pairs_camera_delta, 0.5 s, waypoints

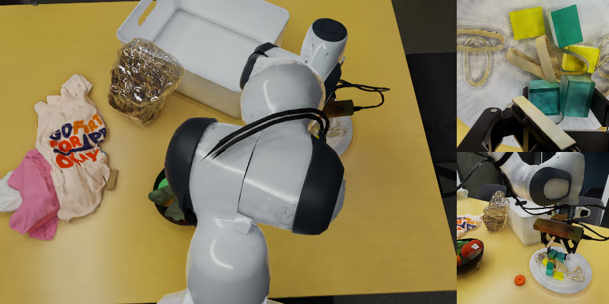R 197 -103 1114, 0 40 92, -99 9 -4, 67. Camera 1014, 0 -40 -92

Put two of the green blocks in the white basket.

position x=+0 y=-4 z=-9 rotation rx=+0.0 ry=+0.0 rz=+0.0 grip=-49
